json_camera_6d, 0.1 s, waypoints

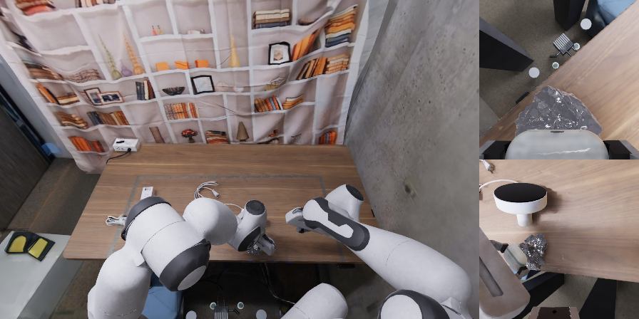R 239 275 996, -45 61 65, 89 33 31, 0. L 61 357 1102, 2 67 74, -75 -48 46, 60. Camera 1141, 0 -67 -74
{"right": {"position": [0.239, 0.275, 0.996], "rotation": [0.029, -0.722, 0.691, 0.892, 0.330, 0.308], "gripper": 0.000}, "left": {"position": [0.061, 0.357, 1.102], "rotation": [-0.665, 0.562, -0.492, -0.747, -0.482, 0.458], "gripper": 0.060}}

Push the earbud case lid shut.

{"right": {"position": [0.256, 0.273, 0.994], "rotation": [-0.003, -0.740, 0.673, 0.901, 0.290, 0.323], "gripper": 0.000}, "left": {"position": [0.053, 0.360, 1.123], "rotation": [-0.644, 0.568, -0.513, -0.765, -0.478, 0.431], "gripper": 0.057}}
